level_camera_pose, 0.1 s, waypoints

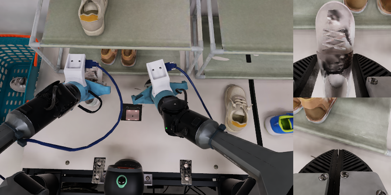R 28 626 241, -19 75 64, 96 -1 29, 0. L -183 634 230, 1 89 46, 100 0 -2, 47. Camera 846, 0 96 29, 100 0 0
R507657310481575564596499529000 L454658308501589546600500498047

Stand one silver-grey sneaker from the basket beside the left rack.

R507657310480575563596500529000 L454661309502589546600500497003
